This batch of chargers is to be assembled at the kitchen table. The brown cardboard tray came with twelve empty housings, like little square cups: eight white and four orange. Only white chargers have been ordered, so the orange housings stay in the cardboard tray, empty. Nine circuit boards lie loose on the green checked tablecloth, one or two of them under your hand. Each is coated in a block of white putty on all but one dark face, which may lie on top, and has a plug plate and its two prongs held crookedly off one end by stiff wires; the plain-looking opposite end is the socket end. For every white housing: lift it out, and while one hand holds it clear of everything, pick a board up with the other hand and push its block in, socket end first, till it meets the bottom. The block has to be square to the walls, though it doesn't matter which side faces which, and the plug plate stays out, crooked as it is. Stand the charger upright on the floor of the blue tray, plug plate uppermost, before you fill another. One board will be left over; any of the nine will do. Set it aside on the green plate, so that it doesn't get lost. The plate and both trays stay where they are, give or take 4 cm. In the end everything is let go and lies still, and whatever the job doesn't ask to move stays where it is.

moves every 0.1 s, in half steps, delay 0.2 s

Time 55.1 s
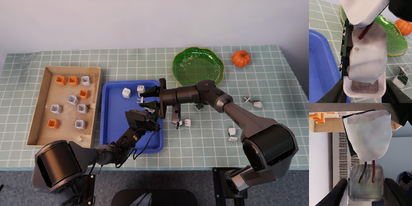C568 R487675322407536502497499400029 L500698322555533577580454462031

R500504492500498504490
R501510484502496506490
R501512480502496506490
R501512482500496506490
R505510488
R508508494
R510508497
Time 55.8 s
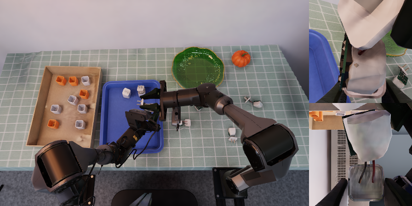C568 R487676320406533502498501400029 L500698322555533577580454462031

R512510501
R514510503
R514510503
R514510503
R514508501
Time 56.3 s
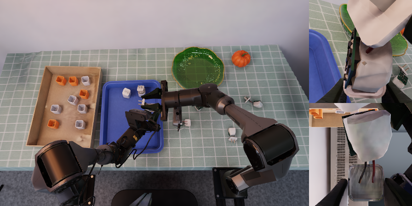C568 R488676321405532502498501400029 L500698322555533577580454462031

R512508501
R512506501
R510504501
R510502501
R508506498498498494490
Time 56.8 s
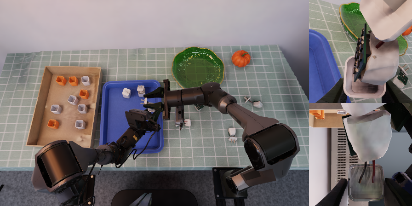C568 R490676321405532502498501400029 L500698321555533577580454462031

R506510498503498490490
R502514498505498484490
R498520500509500478490
R496524500509500476490
R496528502509502474490
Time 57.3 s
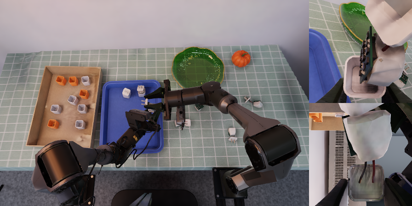C568 R490677321408538501500504400029 L500698321555533577580454462031

R496532502509502472490
R496534502509502472490
R498536504512502471490 L500496502
R500538504512502469490 L500496502
R506532506507504476490 L500494502
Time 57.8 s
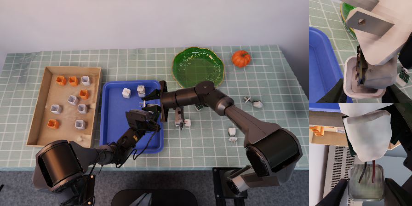C568 R488680319414551504502512401029 L500699321555534576581454463031

R508526508505504484490 L500494500
R510522509501504490490 L500494500
R510522509500504492490 L500494502
R510520507500502492490 L500494502
R510520507498502494490 L500494500
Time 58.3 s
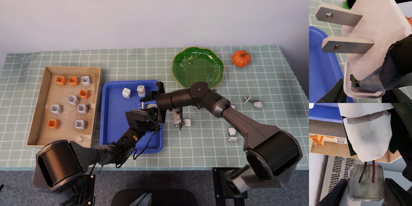C568 R487681319417556505503514401029 L500699321555534576581454463031

R508518506498502494490 L500496500
R508518506498502494490 L500496500
R508516506 L500496500
R508516506 L500496500
R508514506 L500496502
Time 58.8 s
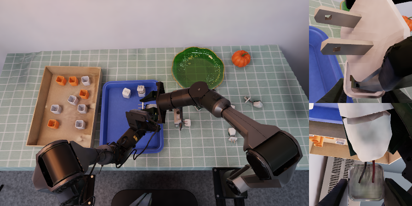C568 R487681319418557505504514401029 L500699321555534576581454462031

R506514506 L500496502
R506512506 L500496502
R506512506 L500496500
R506512506 L500496500
R506512506 L500496500
R506512506 L500496502
R506512506 L500496502
R506510506
R506510504
R506512504
R500506504
R496500502
R490494499
R486490495
R488490495
R490490495
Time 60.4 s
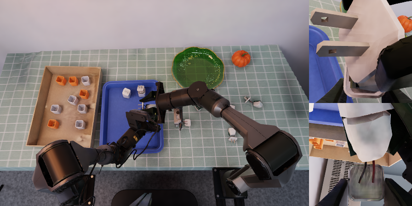C568 R487681319419559506503514401029 L500699321555534576580454463031

R492490496
R492492494
R492492494
R492492496
R492492496
R492492496
R494492496
R496494496
R496496496
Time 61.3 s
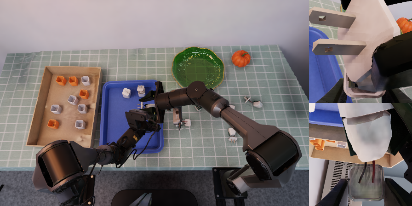C568 R487681319420559506503514401029 L500698321555534577580453463031

R496496496
R498496496
R498496496
R498496496
R498498496
R498498496
R498498496
R498498498
hold
R500492498495500512490
R502486500491502522490
R506480502486502531490
R508474502484498539490 L498510498494498498490
R508470500484496541490 L498510498494498498490
R508466504486498541490 L496512498492498498490
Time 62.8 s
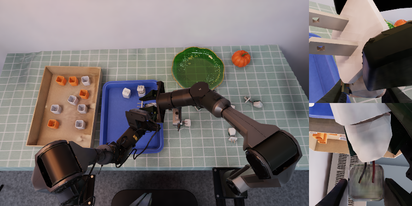C568 R487680319413549504499507400029 L500697322555531577581456461031

R502468508492498530490 L496512496494498500490
R495470510499498520490 L496512496
R495474514501498510490 L498512496
R497474516504498508490 L498510496
R499474516504498508490 L498510496
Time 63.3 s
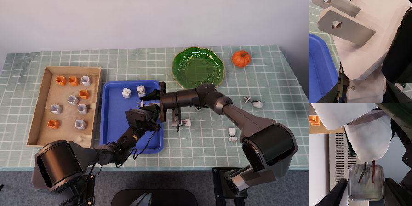C568 R487678320407536501499498400029 L500697322555531578580454462031

R501476512506498506490 L498510496
R502480508504498506490 L498508498
R502480506504498506490 L498508498
R504480506504498506490 L498506500
R504480506504498506490 L498504500
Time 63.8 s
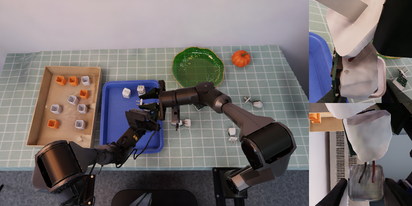C568 R486677321406535501499499400029 L500697322555532577580454462031

R502484506 L498504500
R502490502
R500494502
hold
hold
